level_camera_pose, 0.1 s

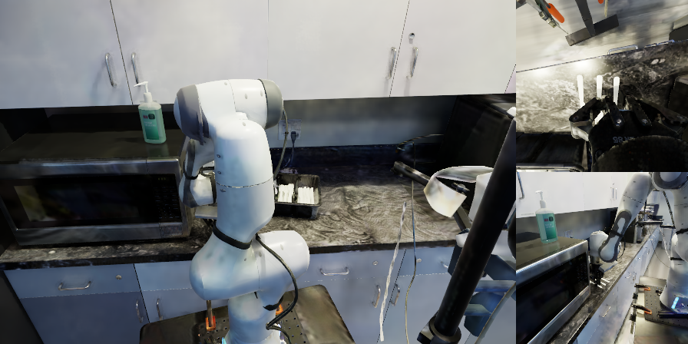R -138 805 921, 0 100 2, -99 0 10, 26. Camera 818, 0 50 86, 100 0 0
R465701480500600502401500510026

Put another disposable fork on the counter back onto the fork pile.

R465701481500600503401500513026
